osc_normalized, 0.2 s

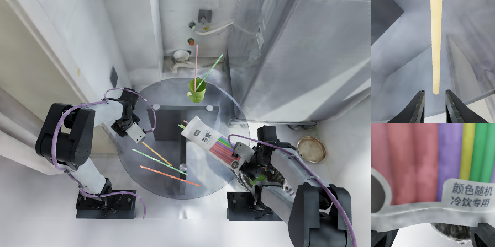R 142 -266 22, 9 11 -99, 81 -59 1, 70. L 299 245 22, 16 16 -97, -78 62 -3, 19. Camera -97 2 859, 45 -1 -89, 1 -100 2

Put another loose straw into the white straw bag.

[0.000, 0.000, 0.000, 0.000, 0.000, 0.000, -0.57, 0.004, -0.003, 0.004, 0.002, 0.004, 0.000, 0.76]
